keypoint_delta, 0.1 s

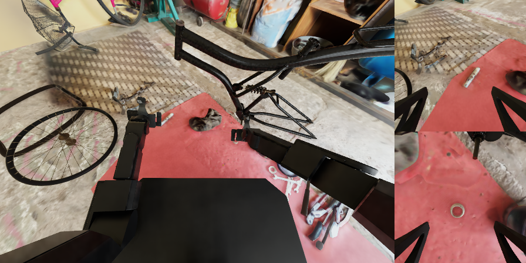R 267 677 348, 3 92 39, 100 0 -9, 99. L -248 507 393, -10 51 85, 99 16 2, 99. Base. Camera 770, 0 87 49, 100 0 0

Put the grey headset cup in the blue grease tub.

R505513503535497505467495512 L500500500
